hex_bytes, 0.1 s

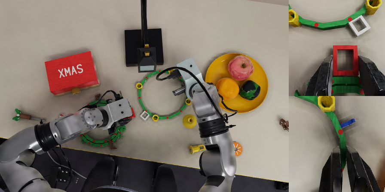R 126 812 236, -19 87 45, 90 -4 44, 7. L -52 813 142, 60 77 23, 32 4 -95, 30. Camera 828, 0 97 24, 100 0 0

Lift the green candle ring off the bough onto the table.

800800800800800800FFF800800800800800800FFF
